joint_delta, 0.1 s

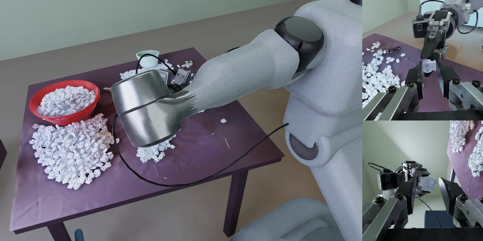R joints -11 59 -56 84 132 -37 -25, 379 196 190, -15 99 0, 0 0 -100, 34. L joints 132 -6 -64 -111 -60 -20 37, 372 207 193, 45 -83 -34, -88 -48 0, 18. Camera -405 691 784, 68 -37 -64, -47 -88 0

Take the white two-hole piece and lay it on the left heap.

R500495500502498498497501 L499487493501503505514493
